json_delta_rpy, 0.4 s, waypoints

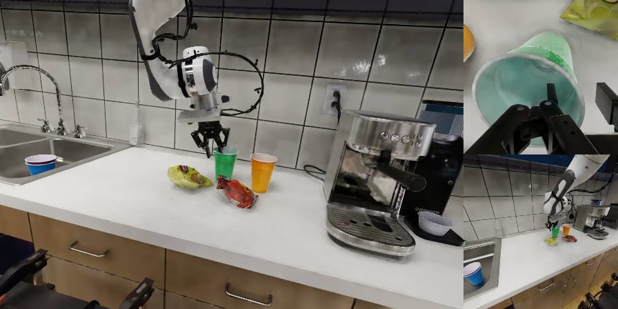R 719 -75 97, 16 -21 -97, 2 98 -20, 40. Camera -29 -272 329, 94 17 -28, 21 -97 10

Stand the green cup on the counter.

{"arm": {"position": {"x": 2.1, "y": -1.2, "z": -2.9}, "rotation": {"roll": -0.3, "pitch": -0.5, "yaw": -0.1}, "grip": 0.46}}
